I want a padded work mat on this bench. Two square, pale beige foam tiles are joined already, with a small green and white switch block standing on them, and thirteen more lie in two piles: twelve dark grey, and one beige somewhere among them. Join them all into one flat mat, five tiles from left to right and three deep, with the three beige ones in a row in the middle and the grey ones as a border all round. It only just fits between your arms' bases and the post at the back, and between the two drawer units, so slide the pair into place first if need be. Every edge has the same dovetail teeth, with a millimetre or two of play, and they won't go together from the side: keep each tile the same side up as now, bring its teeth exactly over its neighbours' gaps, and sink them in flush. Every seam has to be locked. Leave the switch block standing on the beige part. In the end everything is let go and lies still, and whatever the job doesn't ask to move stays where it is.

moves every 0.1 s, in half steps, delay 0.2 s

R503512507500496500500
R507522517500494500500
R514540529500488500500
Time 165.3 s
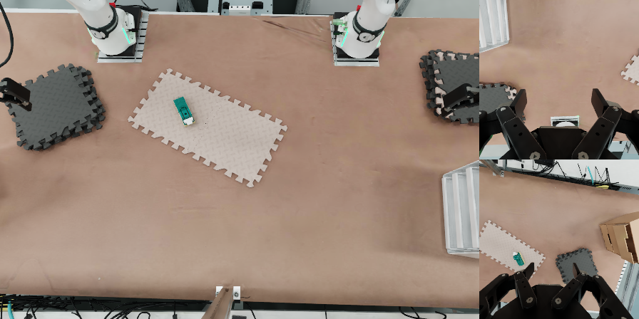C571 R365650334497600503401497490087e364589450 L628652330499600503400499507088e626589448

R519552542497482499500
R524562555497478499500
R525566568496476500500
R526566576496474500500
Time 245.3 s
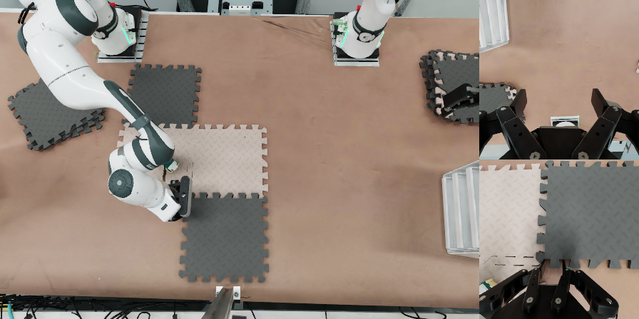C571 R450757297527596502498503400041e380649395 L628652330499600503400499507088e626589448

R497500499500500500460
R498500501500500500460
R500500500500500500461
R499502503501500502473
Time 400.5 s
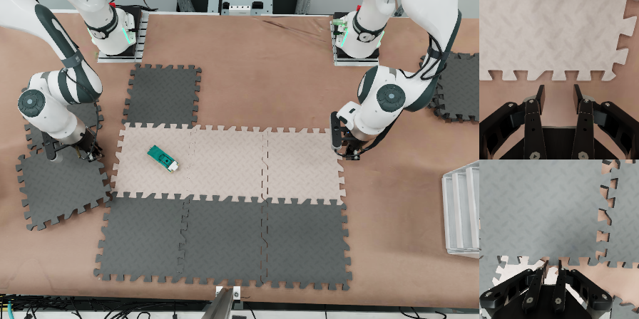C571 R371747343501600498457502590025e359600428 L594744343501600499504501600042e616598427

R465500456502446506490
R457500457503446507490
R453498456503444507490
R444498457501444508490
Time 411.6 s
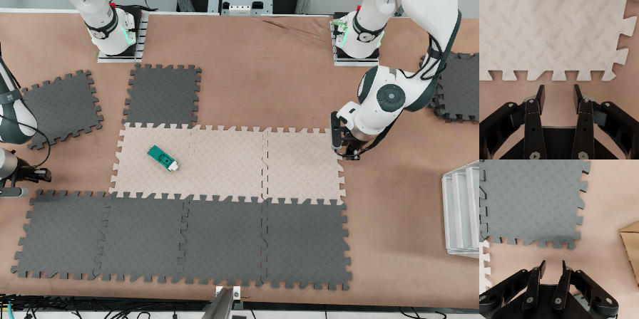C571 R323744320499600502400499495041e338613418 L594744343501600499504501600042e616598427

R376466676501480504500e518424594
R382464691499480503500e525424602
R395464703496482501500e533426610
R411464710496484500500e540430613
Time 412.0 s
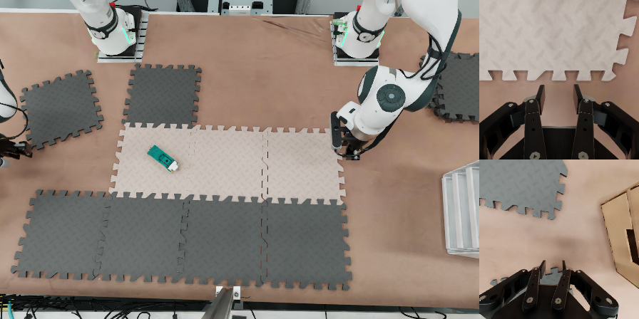C571 R303741343499600505401499485041e338604429 L594744343501600499504501600042e616598427

R431466712493484498500e548436616
R451468709491484499500e555444616
R471472699487486499500e559450616
R488478688485486500500e564458612
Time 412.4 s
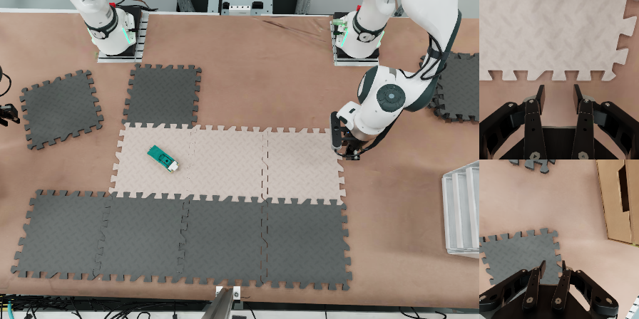C571 R288737375501600504403502477041e342595444 L594744343501600499504501600042e616598427

R505482675485488500500e567466609
R517486657483488500500e566474603
R529490633483490500500e565480595
R536492606482490503500e562486587
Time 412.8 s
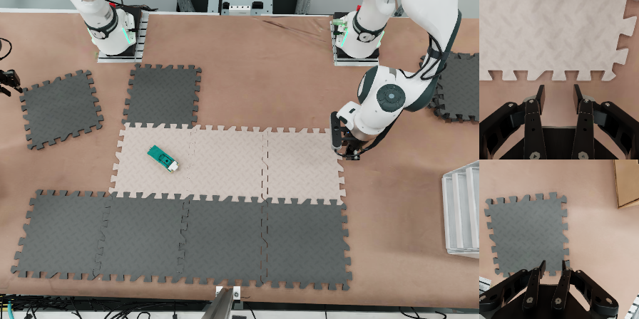C571 R286736405505600499404504471041e349589459 L594744343501600499504501600042e616598427

R537494582482490503500e558492576
R529494564484492504500e551496564
R520492546487494505500e542498552
R506490526490496506500e530500538
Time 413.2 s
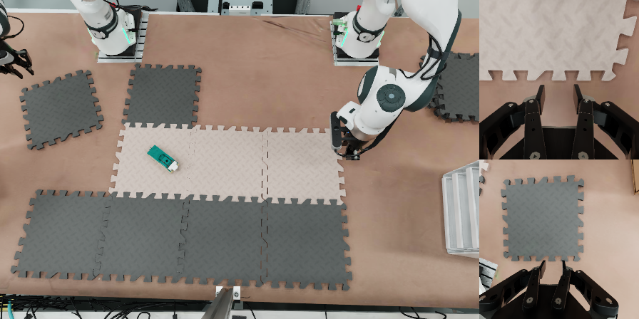C571 R292737423507599493406504466041e357587470 L594744343501600499504501600042e616598427

R495488509492498507500e520500524
R487486499494500507500
R483486494496500506500
R480488493496500506500
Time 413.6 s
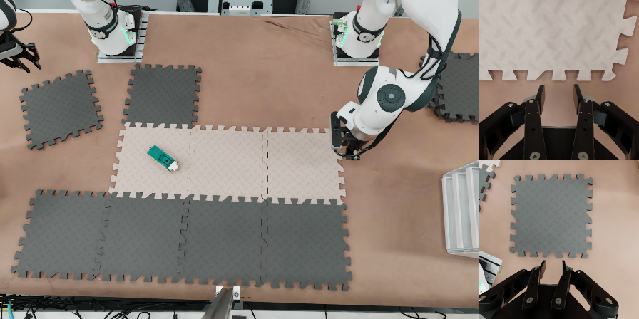C571 R296738428508599489407503464041e361586475 L594744343501600499504501600042e616598427

R480488493496500506500
R480488493496500506500
R483488496
R488490496
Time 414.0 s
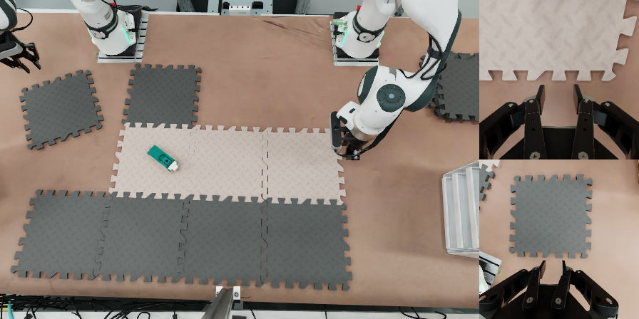C571 R296737428507599489407502464041e361586476 L594744343501600499504501600042e616598427

R492494497
R495496498
hold
hold
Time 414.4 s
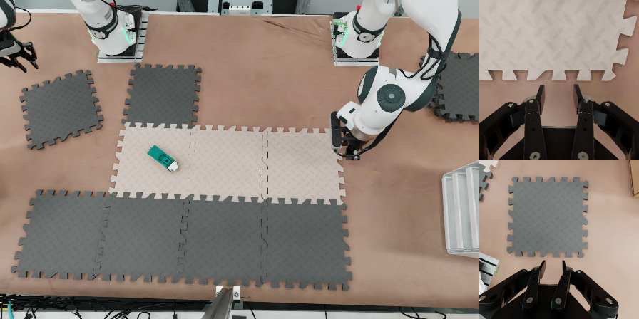C571 R294736427505599487407500464041e362586477 L594744343501600499504501600042e616598427

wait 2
L507478502
L515458505500498500500
L541454512500492500500
L569452522502486499500
L590462533502482499500
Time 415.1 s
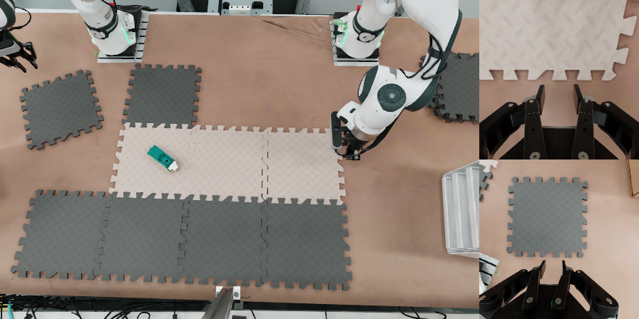C571 R294736427505599487407500464041e362586477 L594743343501600498504502600042e616597428

L600474540502480499500
L599482545500480500500
L596486546501480502500
L590486544499480503500
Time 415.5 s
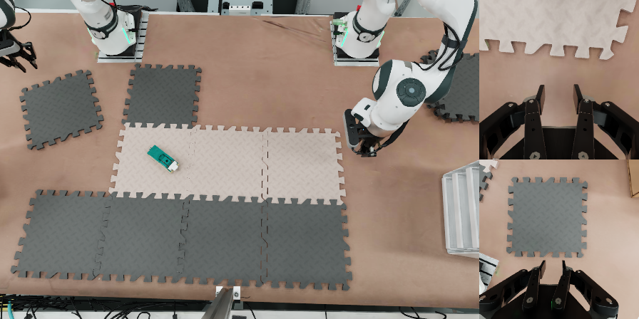C571 R294736427505599487407500464041e362586477 L606739345502600499495501600042e619595432

L589484540496478501500
L588484538496478501500
L586484539496480501500
L586484539496480501500
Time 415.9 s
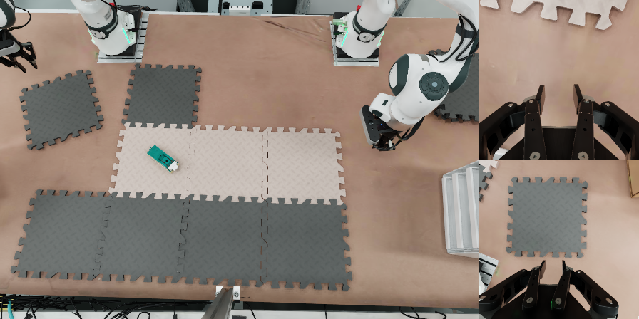C571 R294736427505599487407500464041e362586477 L620740351502600501485499599042e623593436

L586486539496480501500
L586486539496478501500
L585486540494478502500
L585486540494480502500
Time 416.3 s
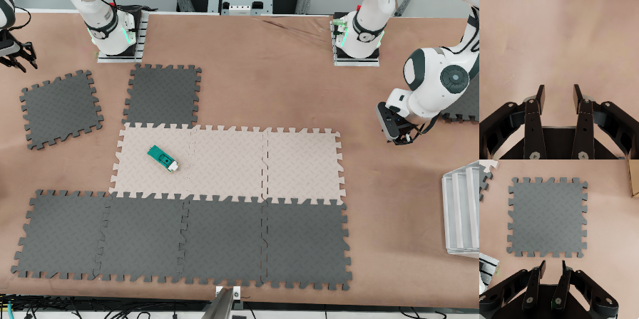C571 R294736427505599487407500464041e362586477 L634739356502600502475499597042e626591440

L583484542494480502500
L583484542496480501500
L582484543494478502500
L582484543494480500500
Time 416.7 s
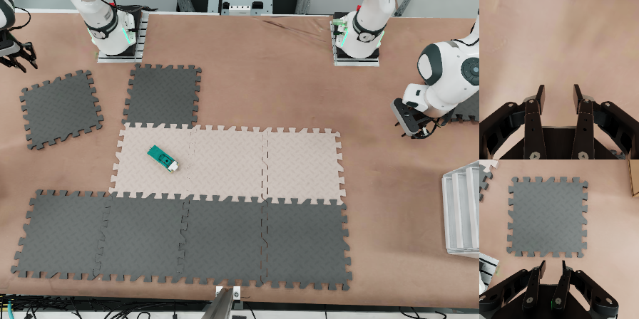C571 R294736427505599487407500464041e362586477 L647740362502600502465499594042e629591442

L582486545494480500500
L580486546496480500500
L581486547496480500500
L581484547496480500500
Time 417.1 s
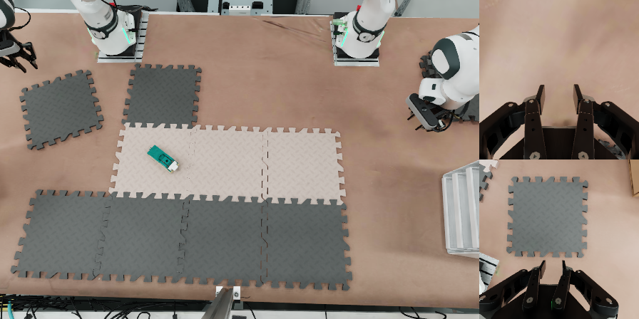C571 R294736427505599487407500464041e362586476 L660740368501600502455499589042e632590445

L581484547496480500500
L582484549496480500500
L580484550496480500500
L578486551496480500500
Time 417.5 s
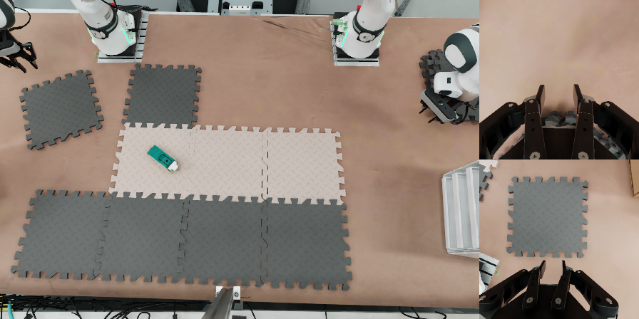C571 R294736427505599487407500464041e362586476 L672739375501600502445499584042e635590448

L578486551496480500500
L577486553496480500500
L577486553496480500500
L577486553496480500500
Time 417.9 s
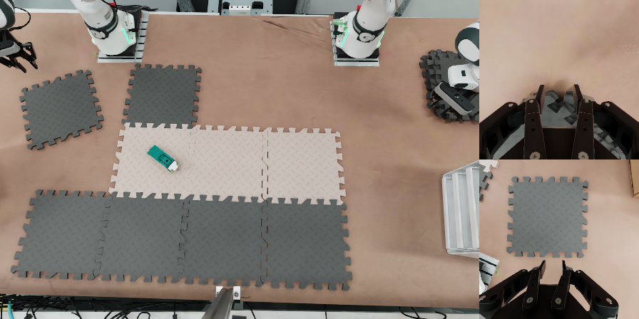C571 R294736427505599487407500464041e362586476 L685739383500600502437499578042e637589449

L576486552496480500500
L577486549496480500500
L579488546496480500500
L582488545496480500500
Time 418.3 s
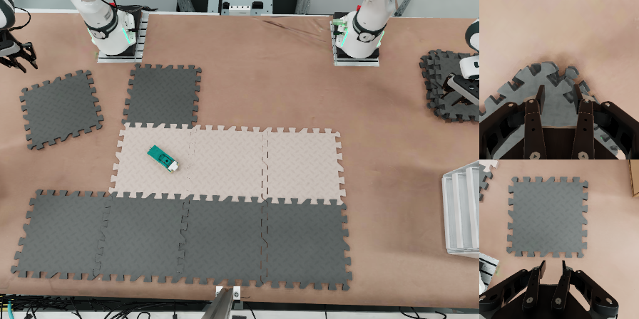C571 R294736427505599487407500464041e362586476 L696739392500600502429499571042e640589451

L587490545497480499500
L587492547497480499500
L591496550500480500500
L592500552502480499500
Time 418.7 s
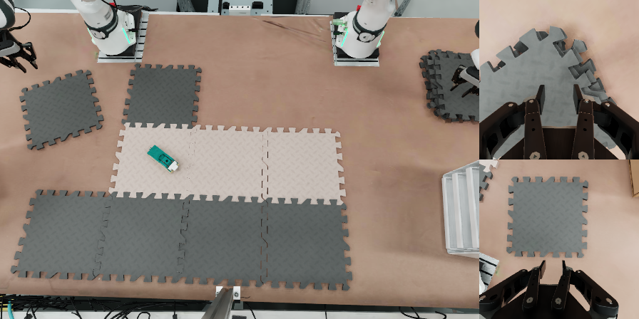C571 R294736427505599487407500464041e362586476 L706738400500600499422500563042e642589453

L592504554503480501500
L590506555504478500500
L590506555504480500500
L590506555504480500500
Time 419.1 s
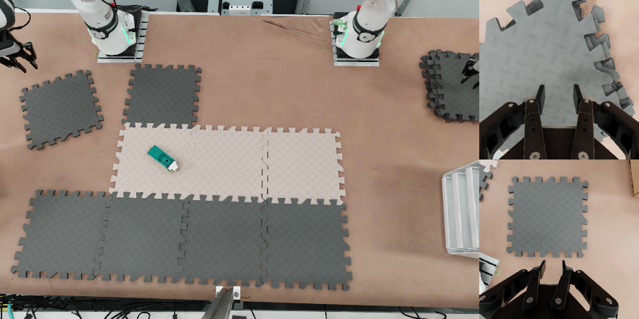C571 R294736427505599487407500464041e362586476 L718738408500600498416502555042e644590452

L591506556503480503500
L590506559503480503500
L591506561505480502500
L591506561505480502500
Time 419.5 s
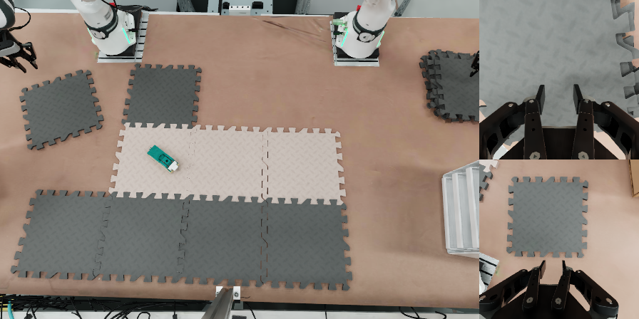C571 R294736427505599487407500464041e362586476 L729738417501600498411502546042e648592449

L588508560503480503500
L588508560503480503500
L587508562503480501500
L587508562503480501500
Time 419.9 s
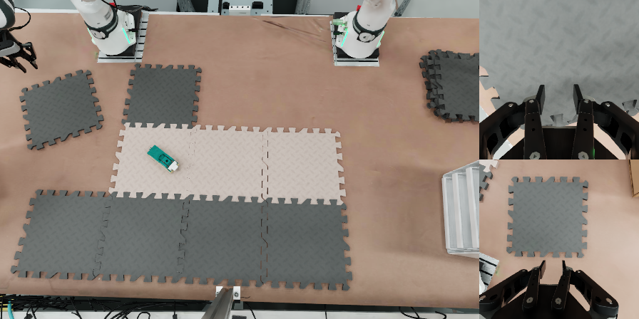C571 R294736427505599487407500464041e362586476 L740739426500600498407501536042e653594446

L587508562503480503500
L564508543503486503500
L562508538503488503500
L556508534503488503500
